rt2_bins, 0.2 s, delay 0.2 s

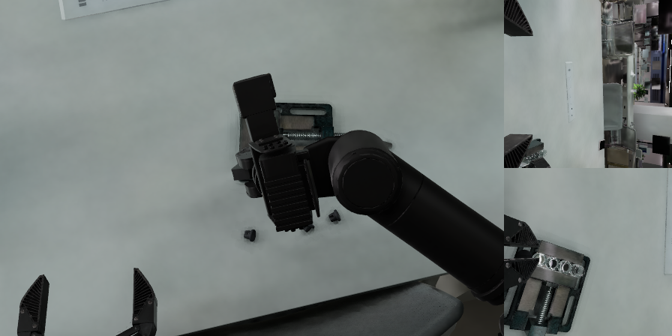R 508 -26 96, 48 3 -87, 6 -100 0, 15. L 371 216 227, 96 -15 -24, -15 -99 2, 108. Camera 158 66 1095, 31 -7 -95, -22 -97 0

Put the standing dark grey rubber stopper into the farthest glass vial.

0 130 129 129 129 128 127 255 128 128 128 128 128 128 0
